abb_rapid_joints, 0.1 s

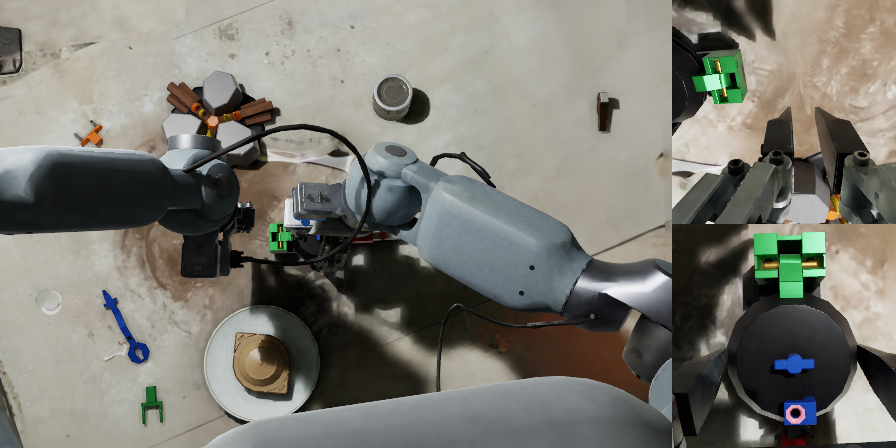R joints -42 70 -30 77 -17 -40 -47, 344 17 32, 3 30 -95, 99 -11 0, 82. L joints -16 -62 107 -93 39 -9 38, 363 139 96, 7 -2 -100, 17 99 -1, 16. Camera 117 19 1204, 20 -3 -98, -14 -99 0
T_ROB_R: MoveAbsJ [-42.1,70.5,-30.0,76.6,-17.4,-40.2,-46.6], vmax, fine, tool0;
T_ROB_R: g_MoveTo 81.9;
T_ROB_L: MoveAbsJ [-16.2,-62.3,107.1,-92.9,38.6,-8.7,37.6], vmax, fine, tool0;
T_ROB_L: g_MoveTo 15.7;

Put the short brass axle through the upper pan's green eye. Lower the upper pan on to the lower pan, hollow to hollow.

T_ROB_R: MoveAbsJ [-43.0,71.7,-28.4,76.0,-20.8,-40.6,-48.4], vmax, fine, tool0;
T_ROB_R: g_MoveTo 40.6;
T_ROB_L: g_MoveTo 16.0;
